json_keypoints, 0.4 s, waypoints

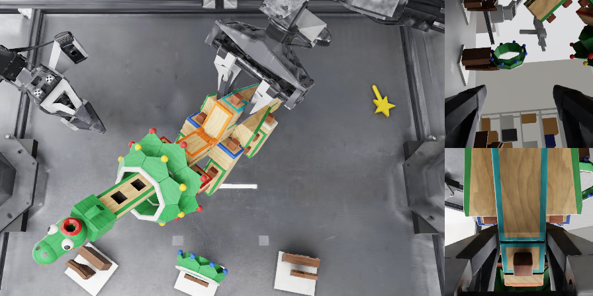R 66 -17 263, -50 44 -74, -66 -75 0, 31. L 95 231 126, -57 -82 6, -1 8 100, 56. Camera -156 -1 806, 29 0 -96, 0 -100 0
{"right": {"points": [125.7, -69.7, 352.0, 82.3, 2.5, 262.9, 48.8, -35.6, 262.8]}, "left": {"points": [163.1, 328.9, 118.5, 94.1, 233.8, 163.6, 95.0, 227.6, 87.8]}}

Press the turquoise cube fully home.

{"right": {"points": [142.7, -100.3, 337.8, 102.2, -52.7, 234.9, 89.5, -68.2, 234.7]}, "left": {"points": [162.6, 329.3, 119.8, 93.2, 234.0, 164.1, 94.6, 228.2, 87.7]}}
